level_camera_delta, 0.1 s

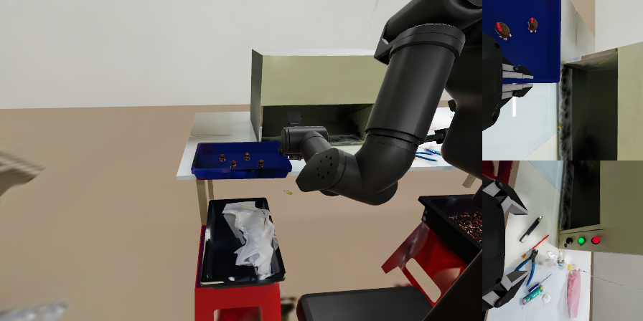R 749 388 827, -18 58 80, 98 1 22, 107. L 189 446 830, -4 60 80, 100 0 4, 12. Camera 495, 0 51 86, 100 0 0

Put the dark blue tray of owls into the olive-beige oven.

L514501501500500499488
